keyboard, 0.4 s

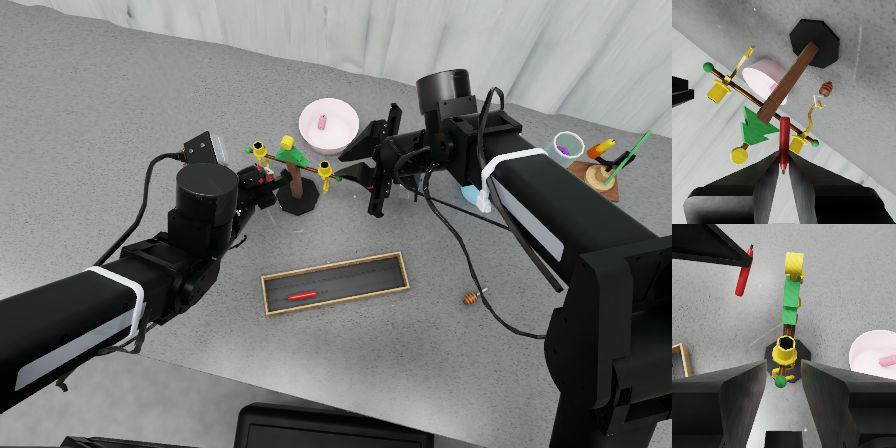R 20 575 318, -75 64 18, 22 -1 97, 25. L -105 574 300, 23 56 80, -84 53 -13, 8. Camera 743, 2 93 36, 100 -2 0

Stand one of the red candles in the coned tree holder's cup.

L> a8 r14 w36 i20 e4 j20 x8
